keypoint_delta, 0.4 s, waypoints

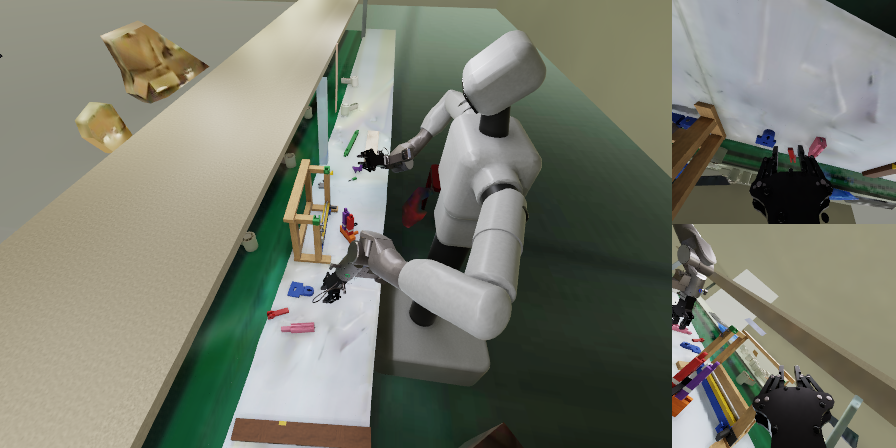R 95 655 996, -75 -40 -52, -13 -68 72, 19. L -32 838 520, -42 91 7, 16 15 -98, 35. Camera 906, 0 71 70, 100 0 0

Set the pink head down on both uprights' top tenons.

R500500500501503497499497503 L441514427476482470487499482
